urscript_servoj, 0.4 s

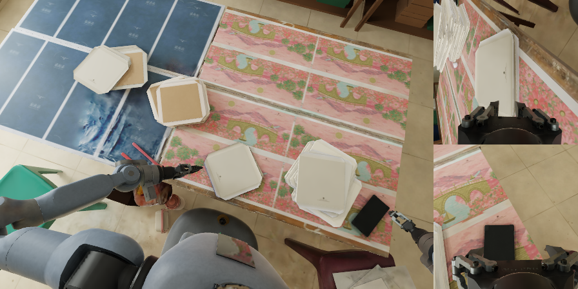R joints -131 19 83 104 108 -40 31, 343 -607 126, 38 -19 -91, -45 -89 0, 102. L joints 89 -16 -7 -112 53 -16 -6, 306 173 54, 45 -69 -56, -32 46 -83, 28. Camera 163 57 994, 27 8 -96, 31 -95 1
servoj([-2.2931, 0.3357, 1.4520, 1.8112, 1.8880, -0.7032, 0.5422]) # right
rq_move(3) # right
servoj([1.5486, -0.2764, -0.1307, -1.9627, 0.9266, -0.2714, -0.1071]) # left
rq_move(187) # left

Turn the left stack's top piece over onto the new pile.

rq_move(0) # right
servoj([1.5358, -0.2623, -0.1990, -2.0169, 0.6496, -0.1041, 0.1298]) # left
rq_move(12) # left
